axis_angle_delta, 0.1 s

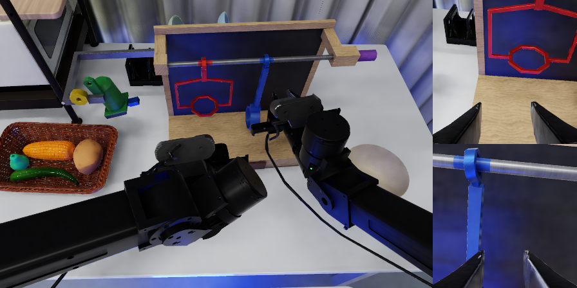R 411 -162 245, 98 16 -12, 17 -98 7, 28. L 289 20 249, 91 9 -41, 13 -99 6, 36. Camera -4 -4 699, 55 -4 -84, -3 -100 3

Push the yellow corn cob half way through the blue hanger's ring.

right position: 0.0 1.9 0.0; rotation: 0.46 -0.54 -0.71 6.4; gripper: 2.9
left position: -1.0 3.2 -1.9; rotation: -0.37 0.71 0.59 6.4; gripper: 4.2
